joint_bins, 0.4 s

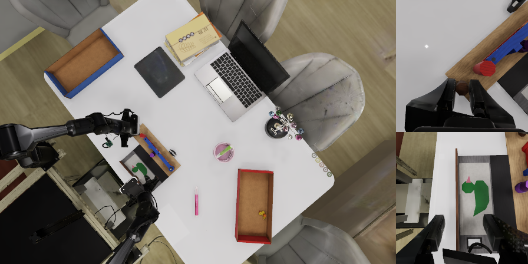R joints 19 98 -52 41 43 -97, 258 -87 46, -4 49 -87, 100 4 -2, 56. L joints -22 114 -71 -15 33 30, 388 110 34, 31 -27 -91, -67 -74 -1, 18. Camera 533 -142 1063, 6 7 -100, 77 -64 0

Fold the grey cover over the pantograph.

129 141 135 144 110 105 160 128 128 128 128 128 128 10
